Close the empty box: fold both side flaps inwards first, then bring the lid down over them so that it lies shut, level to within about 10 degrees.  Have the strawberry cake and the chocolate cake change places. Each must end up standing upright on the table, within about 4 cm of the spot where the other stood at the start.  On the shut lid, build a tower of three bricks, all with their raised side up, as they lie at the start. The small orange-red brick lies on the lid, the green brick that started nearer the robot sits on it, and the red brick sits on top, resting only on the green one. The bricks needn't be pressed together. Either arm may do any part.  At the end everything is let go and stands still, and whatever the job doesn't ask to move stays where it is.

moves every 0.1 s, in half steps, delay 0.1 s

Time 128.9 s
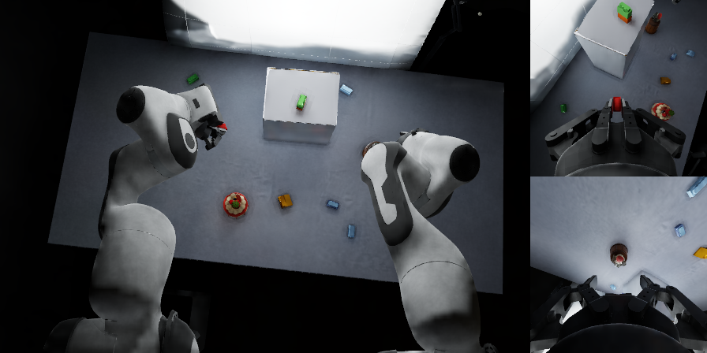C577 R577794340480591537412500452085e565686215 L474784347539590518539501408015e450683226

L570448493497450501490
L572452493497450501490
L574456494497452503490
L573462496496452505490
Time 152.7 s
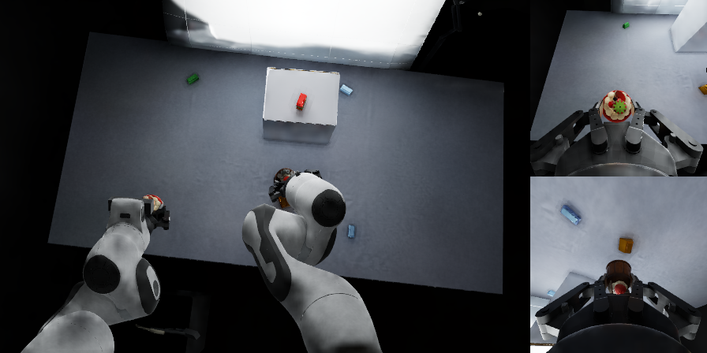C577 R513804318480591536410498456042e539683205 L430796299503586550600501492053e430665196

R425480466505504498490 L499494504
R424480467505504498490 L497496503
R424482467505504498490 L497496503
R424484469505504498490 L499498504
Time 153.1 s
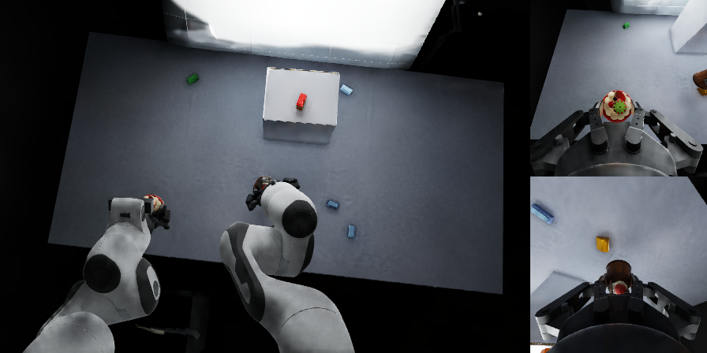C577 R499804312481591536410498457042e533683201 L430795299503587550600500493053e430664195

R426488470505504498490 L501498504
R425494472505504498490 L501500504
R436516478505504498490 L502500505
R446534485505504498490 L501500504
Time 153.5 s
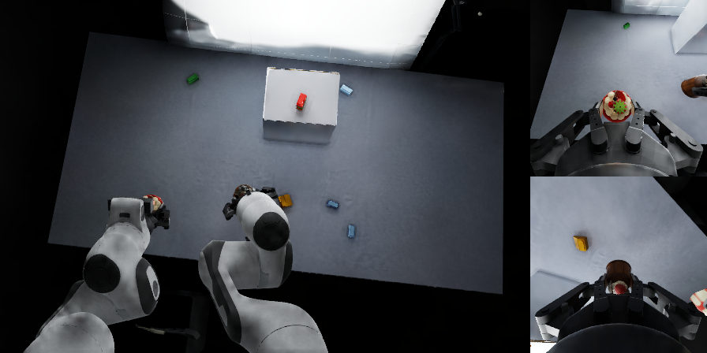C577 R486802306481591536409498458042e528683196 L430795299503587550600500493053e430664195

R469534498505502498490 L501500504
R485540512507502498490e482530521
R495540520507502498490
R497538522508502501490
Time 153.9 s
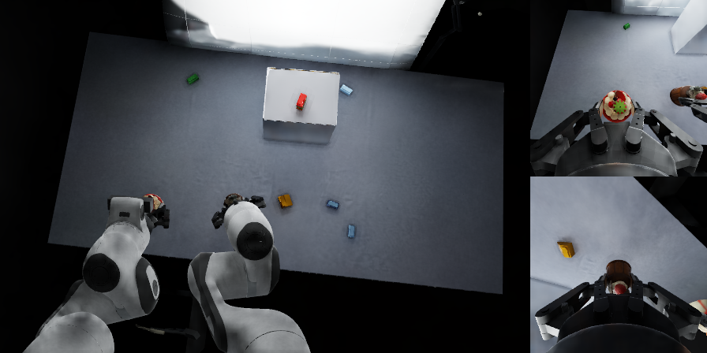C577 R481808302483592535409499458042e524686195 L430794299503587550600500493053e430664195

R497536522506502500490
R494526523506502502490
R494520523506500502490
R492516523508500503490
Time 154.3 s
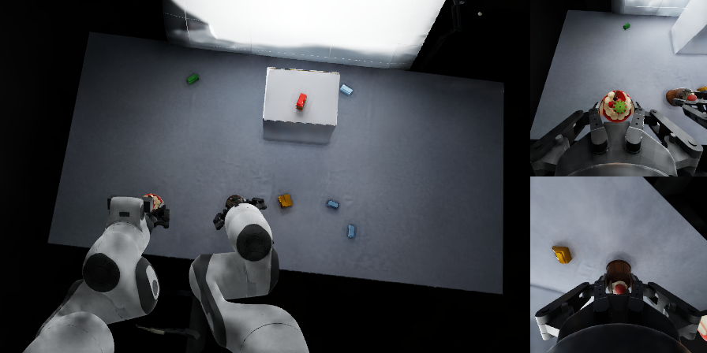C577 R482814302484592535409500459042e522689198 L430794299503587550600500493053e430664195

R493516521508500503490
R493516519508500503490
R493516519506500502490
R493512519506500502490
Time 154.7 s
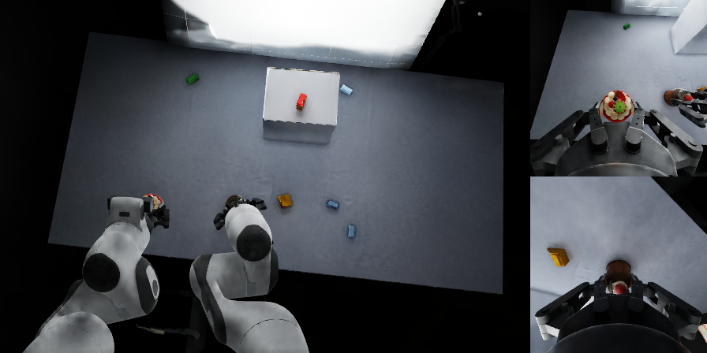C577 R482817302484592536409500459042e522690199 L430794299503587550600500493053e430664195

R493504521506500502490
R493502519508500503490
R495502520506500502490
R496502518505500504490
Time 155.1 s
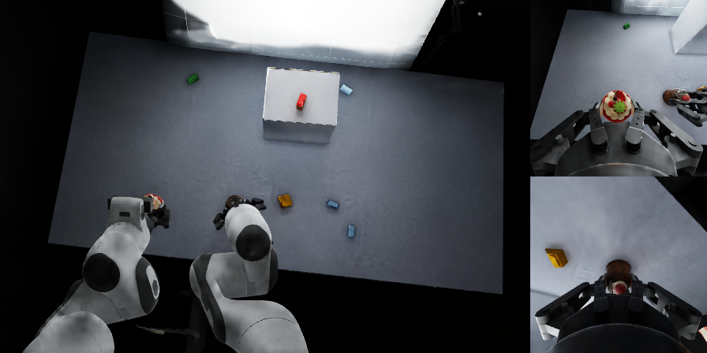C577 R482817303484592536409500459042e522691200 L430795299503587550600500493053e430664195

R496502518505500504490
R497502516
R498502512
R498502506
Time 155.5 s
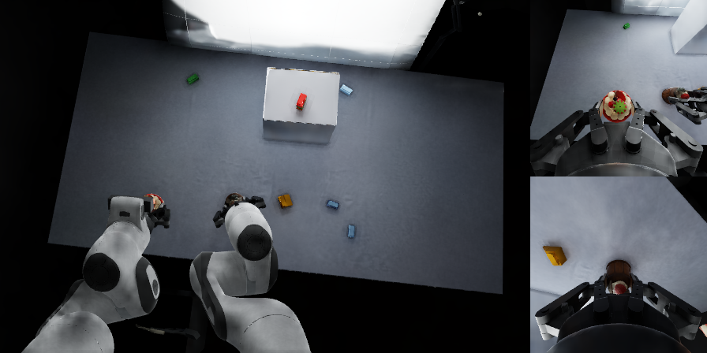C577 R481817304483591538408499460042e522692201 L430795299503587550600500493053e430664195

hold
hold
hold
hold
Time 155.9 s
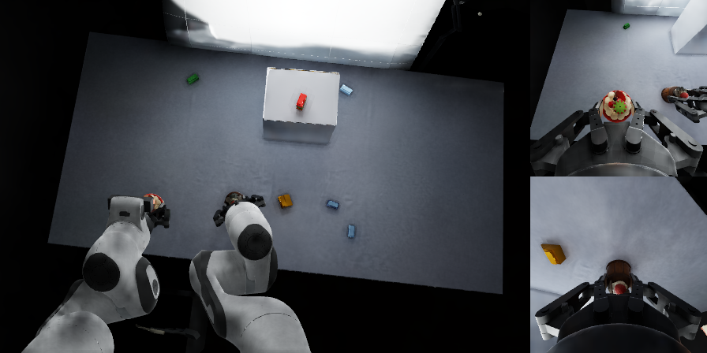C577 R481818305482591538409499459042e522692201 L430795299503587550600500493053e430664195

hold
hold
R501498498500500500540
R501498498500500500540
R501498498500500500540
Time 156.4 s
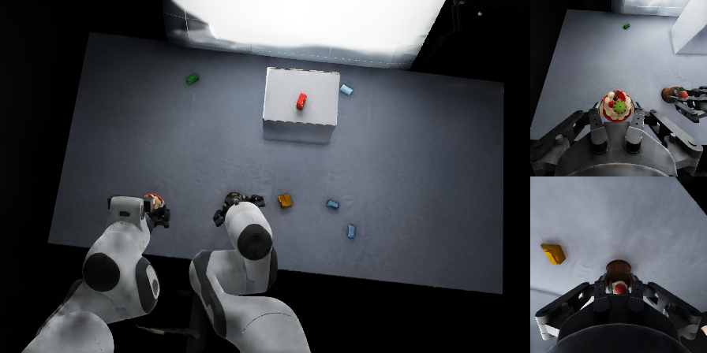C577 R481818305482591538409500459046e522692201 L430795299503587550600500493053e430664195

R501498498500500500535
R501498498500500500526
R501498498500500500517
R501498498500500500508
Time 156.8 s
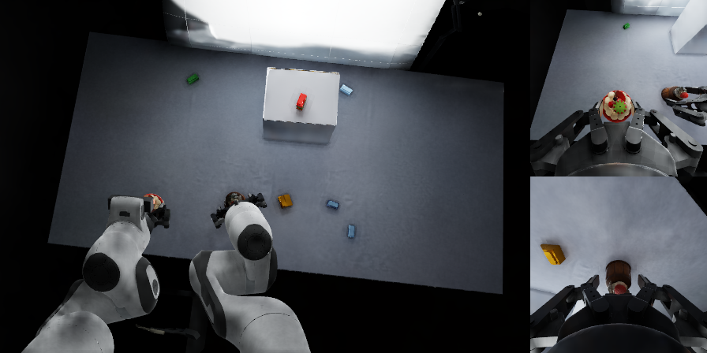C577 R481818305482591538409500459081e522692201 L430795299503587550600500493053e430664195

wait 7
R502468494
R505440491
R507414486
R516398478
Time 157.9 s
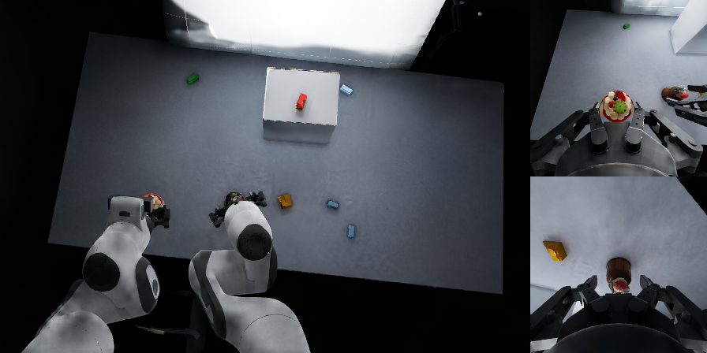C577 R481814306482590540409500459085e523691200 L430795299503587550600500493053e430664195

R527396471
R535402468492502497500
R559426470491504497500 L529492508
R579448474490506499500 L556484515500504500490
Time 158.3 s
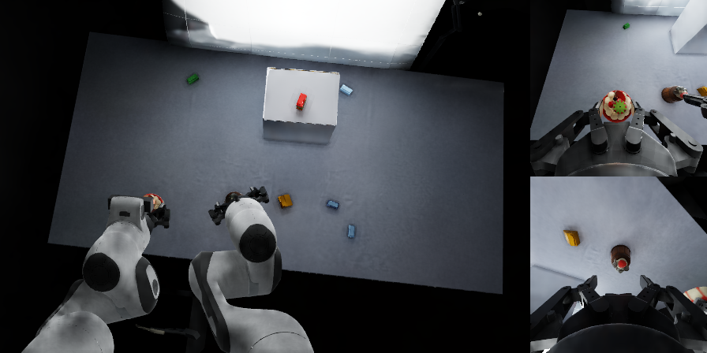C577 R483799306482589542409501458085e526683194 L430795299503587550600500493053e430664196

R594466480490508499500 L581476522500506500490
R605482485491508497500 L593472526500508500490
R608488489492506497500 L593470524499506502490
R606492492492504497500 L590470523497504501490
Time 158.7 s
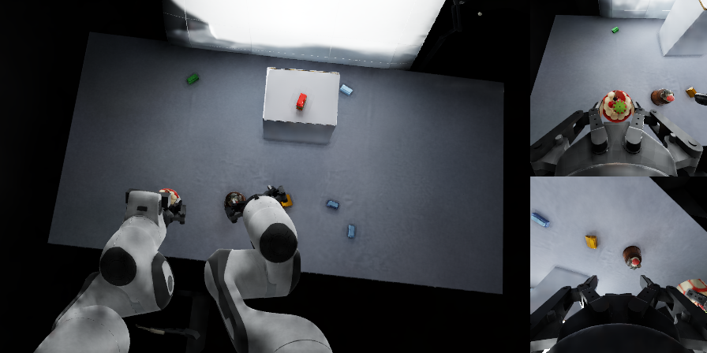C577 R495794306484589542407500463085e531677191 L442793303506586551599500488053e435665197

R604494494492504499500 L590470521496504501490
R601494497494504500500 L592470521496504499490
R597494495493504502500 L592472521496502499490
R592494496495504502500 L592476521497502497490
